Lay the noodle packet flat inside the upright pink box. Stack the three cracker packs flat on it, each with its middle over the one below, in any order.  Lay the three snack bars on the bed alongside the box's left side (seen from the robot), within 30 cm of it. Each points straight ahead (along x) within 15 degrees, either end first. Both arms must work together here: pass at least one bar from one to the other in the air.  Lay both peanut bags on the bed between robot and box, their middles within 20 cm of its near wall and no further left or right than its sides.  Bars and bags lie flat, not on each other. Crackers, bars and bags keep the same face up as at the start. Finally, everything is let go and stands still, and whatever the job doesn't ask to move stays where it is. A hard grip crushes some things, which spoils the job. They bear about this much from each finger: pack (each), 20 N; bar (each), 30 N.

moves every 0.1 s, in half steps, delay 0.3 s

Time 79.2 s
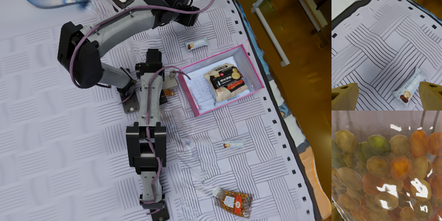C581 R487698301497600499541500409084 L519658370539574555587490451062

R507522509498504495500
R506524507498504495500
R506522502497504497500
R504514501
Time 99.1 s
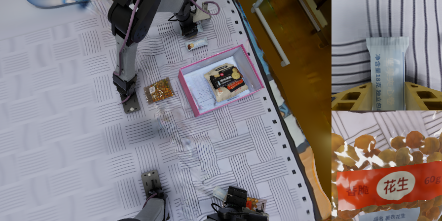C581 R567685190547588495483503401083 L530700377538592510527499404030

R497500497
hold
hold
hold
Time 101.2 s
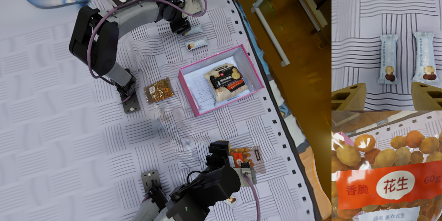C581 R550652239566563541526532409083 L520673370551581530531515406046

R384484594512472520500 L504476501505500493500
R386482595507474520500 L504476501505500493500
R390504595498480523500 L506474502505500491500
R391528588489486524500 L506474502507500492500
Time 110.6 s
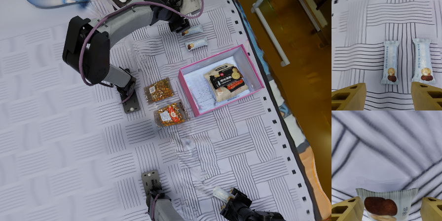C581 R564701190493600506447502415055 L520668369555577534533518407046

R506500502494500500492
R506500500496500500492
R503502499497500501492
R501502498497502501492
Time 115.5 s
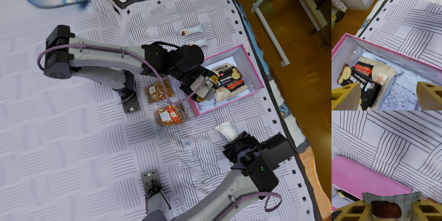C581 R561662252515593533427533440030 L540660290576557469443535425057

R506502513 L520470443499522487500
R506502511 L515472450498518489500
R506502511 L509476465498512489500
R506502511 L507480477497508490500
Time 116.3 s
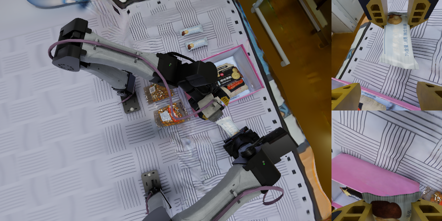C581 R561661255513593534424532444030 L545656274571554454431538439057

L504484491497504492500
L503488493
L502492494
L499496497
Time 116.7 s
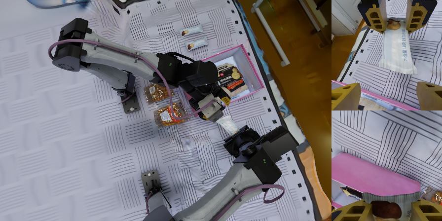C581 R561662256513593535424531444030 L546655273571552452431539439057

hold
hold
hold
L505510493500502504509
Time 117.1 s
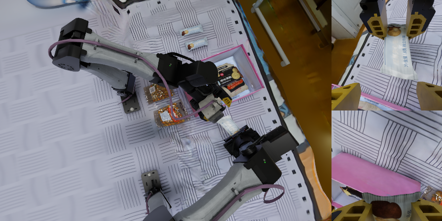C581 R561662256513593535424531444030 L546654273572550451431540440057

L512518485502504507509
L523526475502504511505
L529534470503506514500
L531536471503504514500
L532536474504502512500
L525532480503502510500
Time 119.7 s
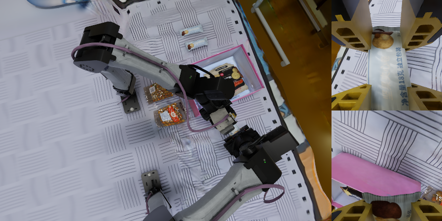C581 R561661256513593535424532444030 L554663264563558449424534445029

hold
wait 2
R498500499500500500529
R499500497500500500529
R499500497500500500517
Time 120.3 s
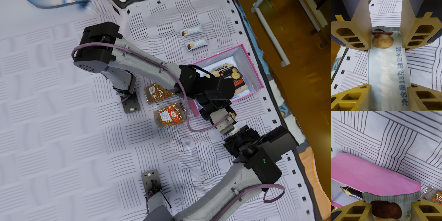C581 R561661256513593535424532444030 L554663264563558449424534445029

hold
hold
hold
R498488495503500497500
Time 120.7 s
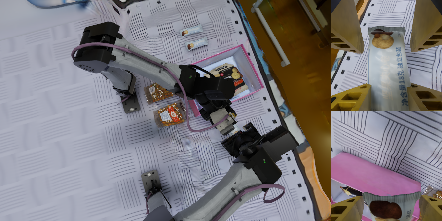C581 R561661256513593535424532444058 L554663264563558449424534445029

R495476490505502493500
R496450473510506487500
R497426454514510482500
R511446427510520487500 L494494515498498499500
R531482403502530494500 L492486527497494497500
R538524397495534507500 L483470556495488490500
R539544404493532512500 L480456580493482484500
R535534421494526510500 L473442608492474476500
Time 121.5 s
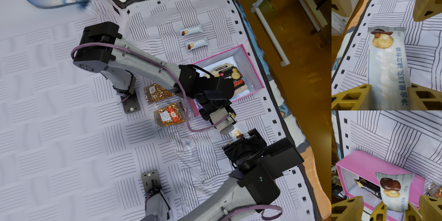C581 R562652250522589540423541451058 L554662265564558449424534444029

R530528432495522509500 L468428621491470469500
R521522450495516507500 L466430633493466467500
R515514461497512503500 L466434637494464466500
R508512475497508503500 L467462641497462475500
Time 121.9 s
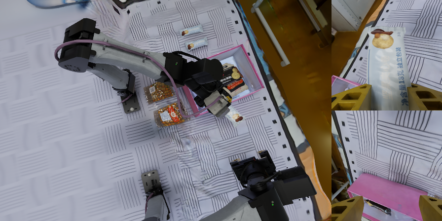C581 R569655236526590534415538464058 L550656280575551457436539434029

R503510482497504503500 L466488643496460481500
R501510487 L465518641494460493500
R501510487 L465538639494460500500
R501510487 L464548636490460505500
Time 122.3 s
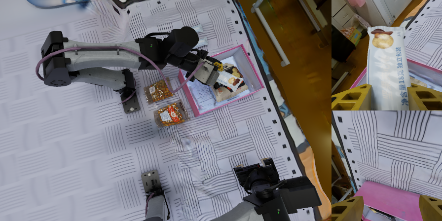C581 R571656231526591533412537469058 L543647306591537479462546420029

R501510487 L466552637487462506500
R500510489 L468558638484464509500
R498508493 L468560638479466509500
R498506495 L468558638478468507500
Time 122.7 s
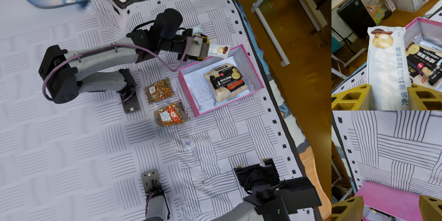C581 R572657231526591532412536469058 L536653331592538504486542410029

R498506495 L469548640479470505500
R499504497 L476534645483474500500
L478526650486478497500
L476530650488480493500
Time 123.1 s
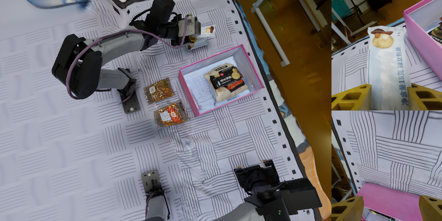C581 R572657230526591532412536470058 L529665352586547519504531405029

L475538647488482493500
L482556618485488494500
L491570591482494495500
L501578548479502498500
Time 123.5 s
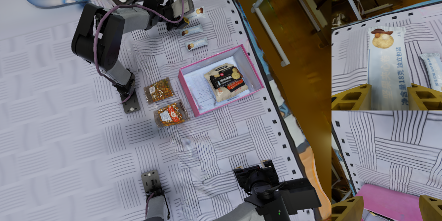C581 R572658230525592531411535469058 L521676379579554530523519404029

L507580522478504500500
L508564507483506500500
L509556504486506499500
L509540505490504498500
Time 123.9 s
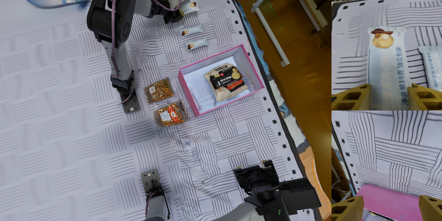C581 R572658230526592531411535469058 L518687392576558530530510405029

L508532507493504497500
L508518507495504496500
L508510507498504495500
L508504507500504496500
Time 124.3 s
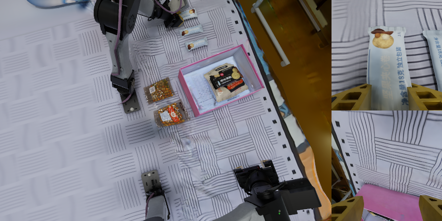C581 R572658230525592531411535469058 L518698392574563523529501404029

L509504505500504496500
L507504505498504495500
L507506505498504495500
L507504503
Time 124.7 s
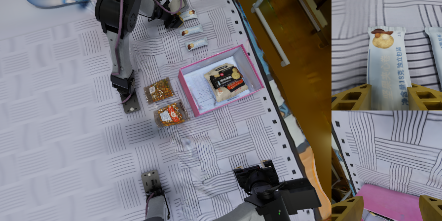C581 R572658230525592531411535469058 L518699392574563523529501404029

L504502501
hold
hold
hold
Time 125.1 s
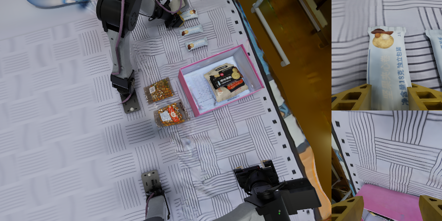C581 R572658230525592531411535469058 L519699393576562522528500404029

hold
hold
L498502499499500502526
L498502499499500502526
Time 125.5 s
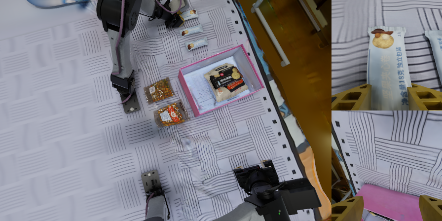C581 R572658230525592531411535469058 L520699393576561521527499404029

L498504499499500502516
hold
hold
hold
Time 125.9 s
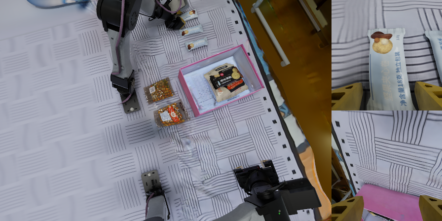C581 R572658230525592531411535469058 L520699393576561521527499404054

L494492498502498501500
L489480496504498500500
L477456493510494497500
L468430490515492495500
L458400486524490492500
L458382488531490493500
L458390486531490493500
L463404486528490494500
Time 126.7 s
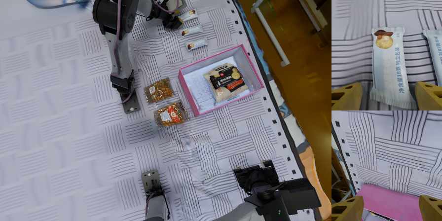C581 R572658230525592531411535469058 L516695392576560525530502405054

L468428483521492495500
L472444485519494496500
L479458488514494497500
L484468485511496498500
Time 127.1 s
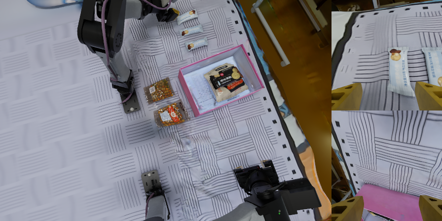C581 R572658230525592531411535469058 L510677392577551538536515408054

L492480486507498498500
L495488490
L497492492
L497494492
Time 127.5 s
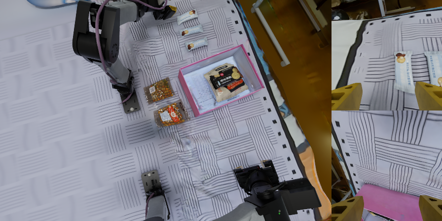C581 R572658230525592531411535469058 L507671391577547543539520410054

L497494492
L497494492
L497492492
L499490497
L500492500
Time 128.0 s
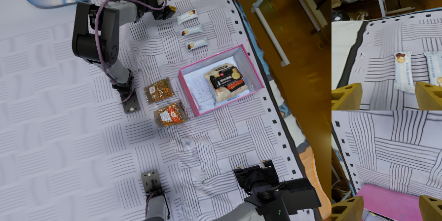C581 R572658230525592531411535469058 L506671390577547544539520410054

hold
hold
hold
hold
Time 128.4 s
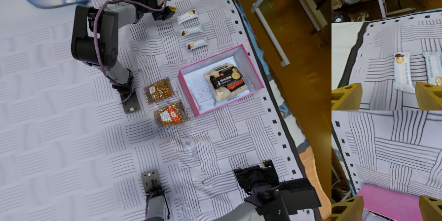C581 R572658230525592531411535469058 L506670390577546544539521410054

hold
hold
hold
hold
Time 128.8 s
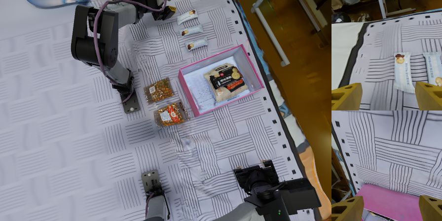C581 R572658230525592531411535469058 L506670390577546545539522410054

hold
hold
hold
hold
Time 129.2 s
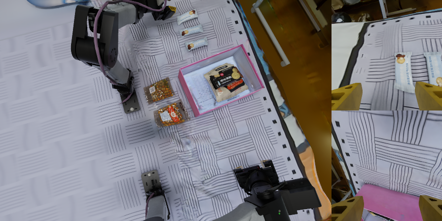C581 R572658230525592531411535469058 L506670390577546545539522411054

hold
hold
hold
hold
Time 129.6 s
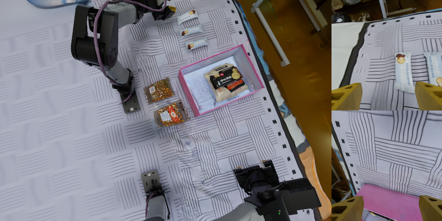C581 R572658230525592531411535469058 L506670390577546545539522411054

done
